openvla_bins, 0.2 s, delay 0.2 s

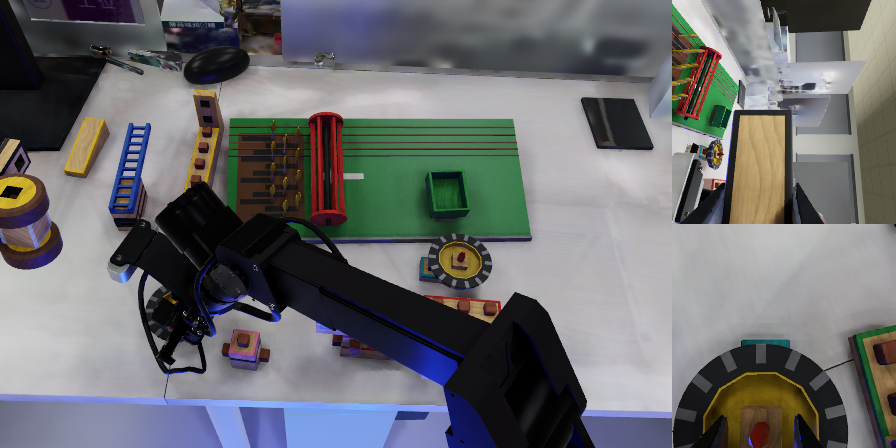R -188 99 712, -53 32 78, 36 -75 55, 31. L -319 -33 541, 73 -51 46, 12 -58 -81, 31. Camera 701, 4 -57 -82

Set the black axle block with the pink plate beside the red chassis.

136 126 120 128 129 126 93 128 128 128 128 128 128 0
